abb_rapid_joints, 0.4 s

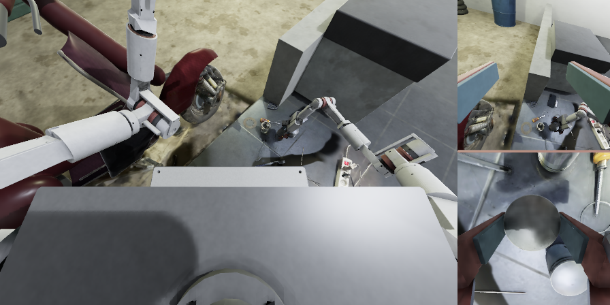R joints 141 -64 -144 -49 65 74 -63, 599 -333 65, 4 20 -98, 97 -26 -1, 57. L joints -143 -114 124 -99 -6 90 -24, 721 -57 766, 70 -57 -44, -55 -82 18, 78. Torso joints 13. Base. Camera 117 1 947, 37 0 -93, 0 -100 0
T_ROB_R: MoveAbsJ [140.7,-63.6,-143.5,-49.1,64.8,73.5,-62.6], vmax, fine, tool0;
T_ROB_R: g_MoveTo 57.1;
T_ROB_L: MoveAbsJ [-143.1,-114.2,124.2,-98.7,-6.4,89.6,-24.2], vmax, fine, tool0;
T_ROB_L: g_MoveTo 78.2;
Set_torso [13.4];
Set_base [0.0,0.0,0.0];

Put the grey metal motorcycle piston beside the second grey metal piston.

T_ROB_R: MoveAbsJ [140.7,-62.9,-143.4,-50.3,64.8,73.8,-61.8], vmax, fine, tool0;
T_ROB_R: g_MoveTo 16.5;
